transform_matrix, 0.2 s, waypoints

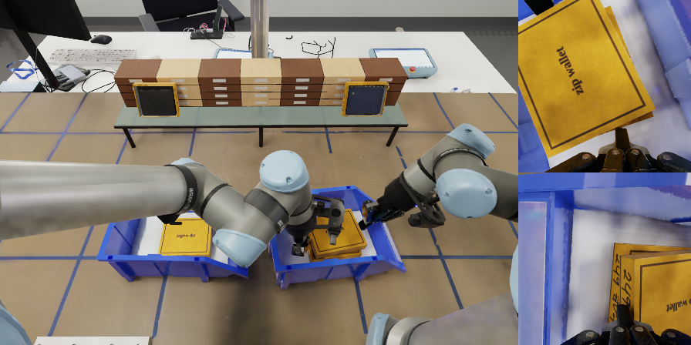R 360 -266 91, -9 44 -89, -18 87 45, 0. L 316 -117 90, 5 -26 -97, -97 23 -11, 0. Camera 0 0 759, 62 0 -78, 0 -100 0
right matrix: -0.980 -0.178 -0.092 0.360 -0.200 0.874 0.442 -0.266 0.002 0.451 -0.892 0.091; gripper: 0.000
left matrix: -0.252 -0.967 0.048 0.316 -0.939 0.232 -0.255 -0.117 0.236 -0.109 -0.966 0.090; gripper: 0.000

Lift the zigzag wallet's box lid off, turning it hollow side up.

right matrix: -0.980 -0.178 -0.093 0.360 -0.201 0.873 0.443 -0.265 0.003 0.453 -0.891 0.107
left matrix: -0.251 -0.967 0.051 0.316 -0.939 0.231 -0.256 -0.117 0.235 -0.112 -0.965 0.106; gripper: 0.001
